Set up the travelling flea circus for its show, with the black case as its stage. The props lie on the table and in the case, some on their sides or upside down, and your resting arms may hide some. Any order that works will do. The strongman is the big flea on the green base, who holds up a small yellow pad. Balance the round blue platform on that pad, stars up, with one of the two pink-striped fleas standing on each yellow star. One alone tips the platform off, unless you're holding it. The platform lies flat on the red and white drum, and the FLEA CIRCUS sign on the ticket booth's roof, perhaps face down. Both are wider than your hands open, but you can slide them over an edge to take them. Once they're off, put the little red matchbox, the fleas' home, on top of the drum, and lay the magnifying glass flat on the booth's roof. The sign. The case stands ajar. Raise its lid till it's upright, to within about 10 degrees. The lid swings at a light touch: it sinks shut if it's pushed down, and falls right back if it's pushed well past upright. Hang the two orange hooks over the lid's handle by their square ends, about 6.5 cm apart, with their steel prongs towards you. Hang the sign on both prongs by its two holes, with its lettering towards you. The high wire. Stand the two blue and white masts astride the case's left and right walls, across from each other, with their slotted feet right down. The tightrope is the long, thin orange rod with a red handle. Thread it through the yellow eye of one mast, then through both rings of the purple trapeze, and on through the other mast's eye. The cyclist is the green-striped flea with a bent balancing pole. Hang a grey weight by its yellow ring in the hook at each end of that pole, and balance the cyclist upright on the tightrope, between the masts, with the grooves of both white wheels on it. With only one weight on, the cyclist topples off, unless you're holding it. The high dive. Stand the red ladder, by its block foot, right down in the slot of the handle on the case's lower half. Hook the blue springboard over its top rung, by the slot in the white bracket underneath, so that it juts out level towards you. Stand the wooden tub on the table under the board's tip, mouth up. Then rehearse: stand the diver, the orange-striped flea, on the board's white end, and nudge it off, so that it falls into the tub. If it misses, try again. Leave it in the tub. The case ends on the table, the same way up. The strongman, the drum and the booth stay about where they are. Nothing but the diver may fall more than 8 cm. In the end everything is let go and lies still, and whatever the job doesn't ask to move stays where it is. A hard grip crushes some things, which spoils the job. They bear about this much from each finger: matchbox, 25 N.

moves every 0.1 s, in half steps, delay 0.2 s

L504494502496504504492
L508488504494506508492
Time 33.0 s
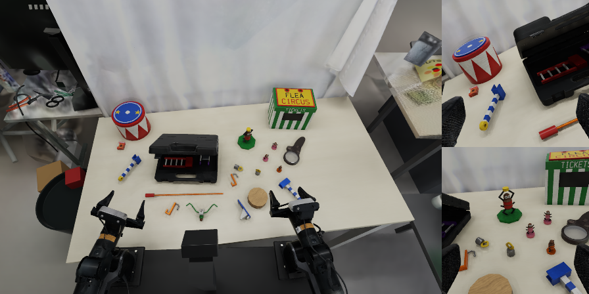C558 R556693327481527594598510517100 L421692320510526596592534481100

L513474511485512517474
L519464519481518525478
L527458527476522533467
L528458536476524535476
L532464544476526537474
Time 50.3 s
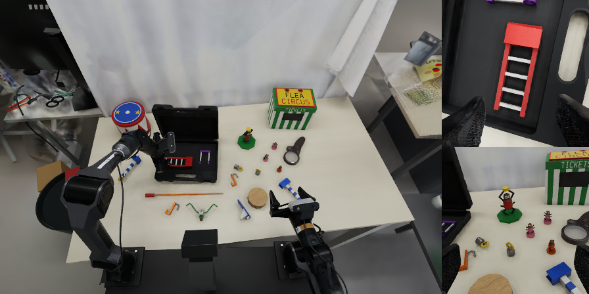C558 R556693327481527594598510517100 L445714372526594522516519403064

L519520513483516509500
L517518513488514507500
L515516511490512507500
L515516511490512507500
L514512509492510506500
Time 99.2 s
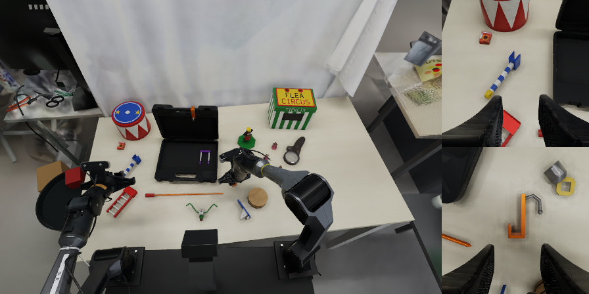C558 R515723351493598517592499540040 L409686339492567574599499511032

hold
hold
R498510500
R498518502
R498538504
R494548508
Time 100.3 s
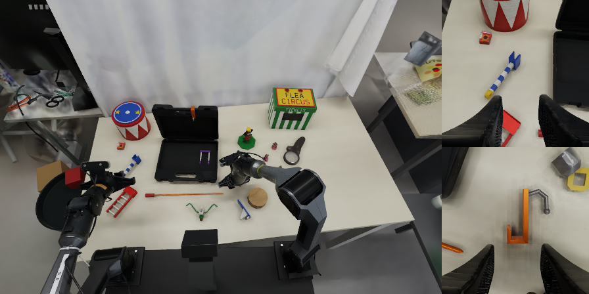C558 R515732350494599514592500539040 L409686339492567574599499511032

R495520512
R495518512
R495516510
R495516510
R497516510
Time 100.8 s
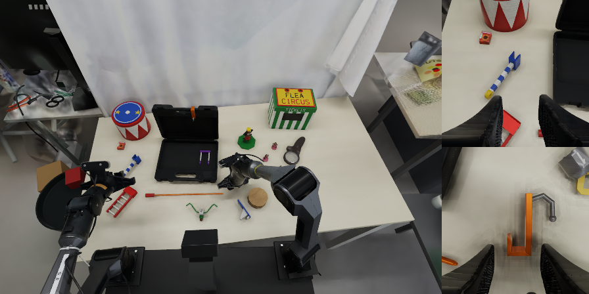C558 R514736351494599514592500539040 L409686339492567574599499511032

R497512510
R497506510
R498502508
R496500508
R496500508504500500471
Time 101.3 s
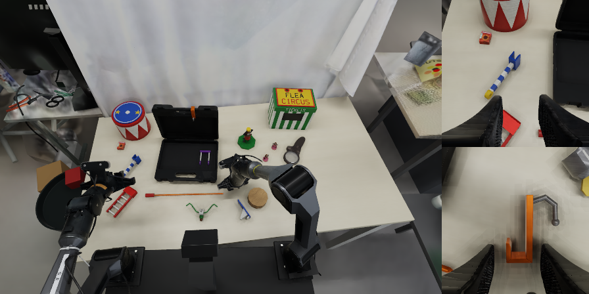C558 R514738351494599514592500539040 L409686339492567574599499511032

R496500508504500500471
R496500508504500500483
R496500506502500502491
R496500504502500502491
R498500502500498500491
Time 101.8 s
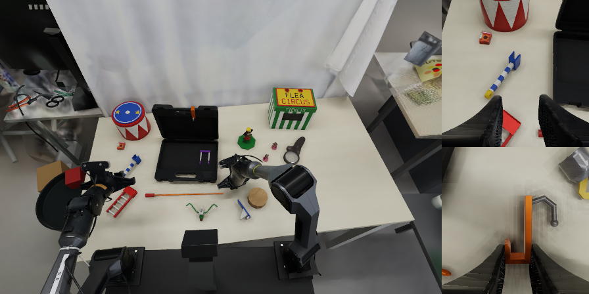C558 R514738352494599516592499539020 L409686339492567574599499511032

hold
hold
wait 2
R500492498 L516502509504506498500
R500484498 L533502518506510496500
R500472498 L557504529513516491500
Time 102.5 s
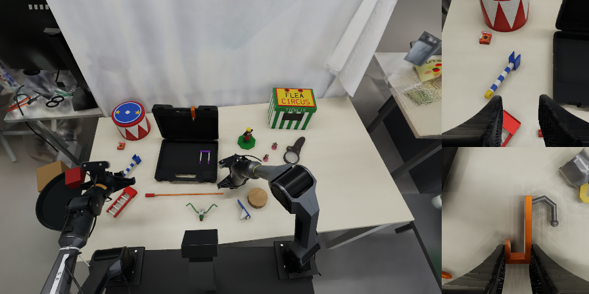C558 R514738353494598516592499539020 L409686339492567574599500511032

R500460498 L574506536515520487500
R500452498 L580508538515522485500
R498450498500504502490 L584510535513522483500
R498452498 L589510529513520481500
R498452498500506504490 L591510525513520481500
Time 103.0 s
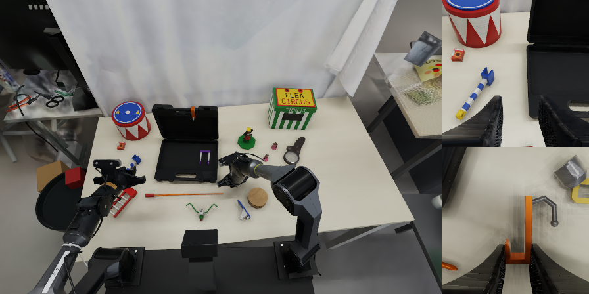C558 R514734353494599516592499539020 L420686344506559580600494498032

R500462498500506504490 L569508518511516487500
R496466498496510506490 L567508512511514485500
R494470500491516510490 L576510506509516482500
R494468500489522511490 L588512503511518481500
R496472500491518510490 L564508503507512486500
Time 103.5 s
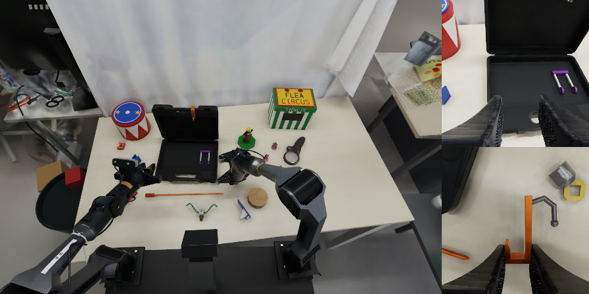C558 R513728353493599515593501536020 L436688348522551583597485483032

R496474498491520510490 L564508495509514486500
R494474500489522511490 L573510488509516484500
R492472500487528513490 L585512483511518483500
R494476500489522511490 L565510487507512486500
R494478498489524511490 L563508485507510486500
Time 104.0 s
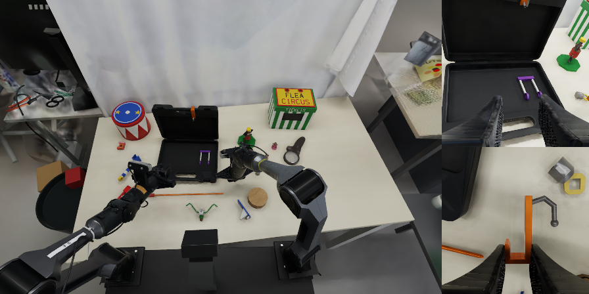C558 R512725353489599509597509524020 L452689347537542583593477470032

R492476498487526513490 L571508482509512484500
R490474499487528515490 L581510476511514485500
R494478500489522511490 L559508483507510488500
R492478498487524511490 L559506489507510488500
R492474498485528513490 L571508490507512486500
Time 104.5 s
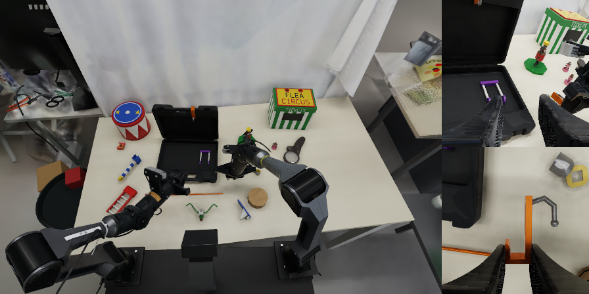C558 R510722353482598504598518508020 L467691343549532581586471459032

R490474497485528513490 L575508490507512486500
R488472499483534517490 L562502493507510488500
R486470499479538519490 L550496499507506490500
R484466499477542521490 L532496500504504494500
R484466497477544523490 L520496501
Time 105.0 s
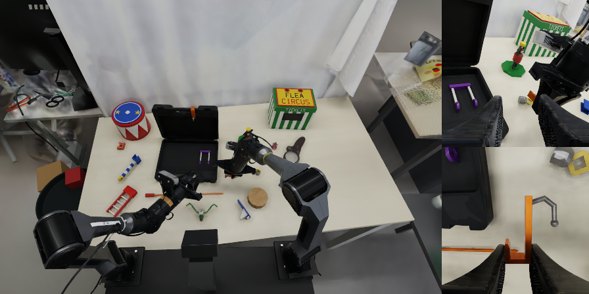C558 R508719353474596499596526488020 L479693341557525579581467452032

R482466497477544523490 L510498503
R482464497477544523490 L510498503
R482462497477544523490 L508498502
R482458497477544523490 L508498502
R482458497477542525490 L506498500
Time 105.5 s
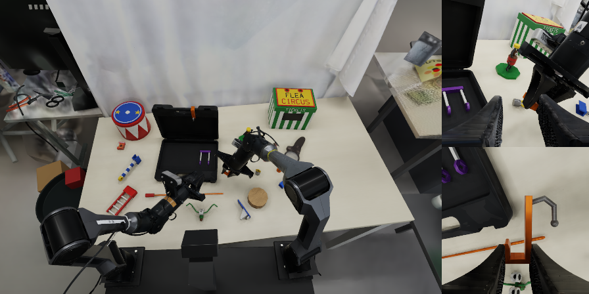C558 R505715354460591495583534456021 L481692341558523578580467450033

R484460497475542525490 L504500500
R484462495475542523490
R484464491473542523490
R484466491473542523490
R484464493475544523490
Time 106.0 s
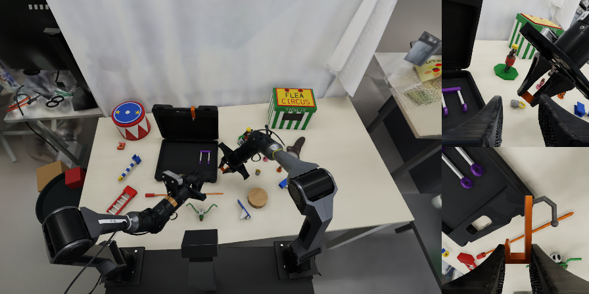C558 R501709355445584496561537430021 L482692341558523578580467450033

R484464497477544523490
R484464499477544525490
R486464503477546525490
R486464503477546523490
R486464503477546523490
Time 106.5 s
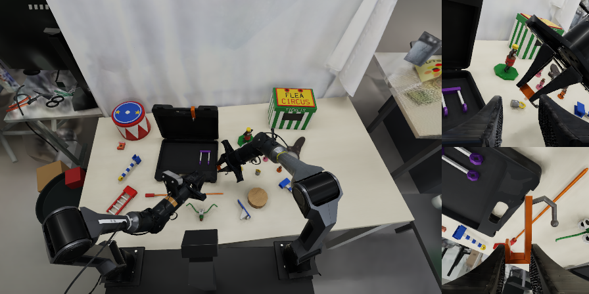C558 R497703354433575500533529410021 L482692341558523578580467450033

R484464503477544523490
R484464501477544523490
R484464501477544523490
R482464499477544523490
R482464499477544525490
